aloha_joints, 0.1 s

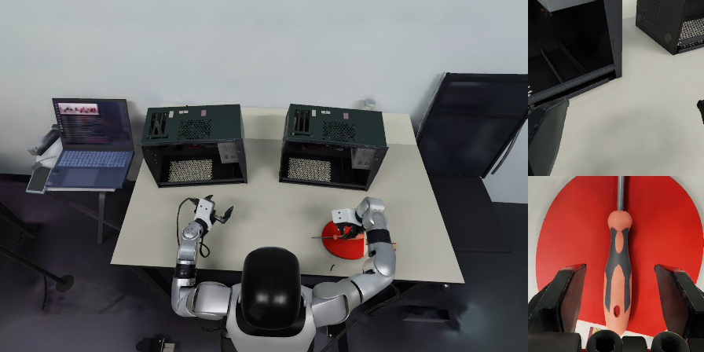R joints -56 -63 37 32 -3 -2 90, 296 -255 72, -3 21 -98, 100 7 -1, 42. L joints -13 34 12 -14 -25 33 -29, 357 182 115, 87 -44 -24, -46 -89 -4, 80. Camera -165 13 1047, 57 2 -82, 6 -100 1
[-0.231, 0.588, 0.216, -0.238, -0.440, 0.576, -0.505, 1.00, -0.979, -1.104, 0.646, 0.552, -0.060, -0.033, 1.572, 0.53]

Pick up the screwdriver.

[-0.231, 0.588, 0.216, -0.238, -0.440, 0.576, -0.505, 1.00, -0.964, -1.079, 0.705, 0.529, -0.062, 0.007, 1.505, 0.53]
